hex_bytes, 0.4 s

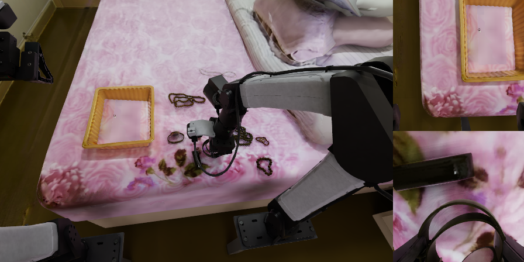R 92 522 328, -15 99 -1, -4 0 100, 57. L -320 256 298, -4 89 46, 99 -2 13, 98. Camera 569, 6 80 60, 100 -7 0

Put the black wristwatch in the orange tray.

A3D94F75179187E7FD781800800800800800800000
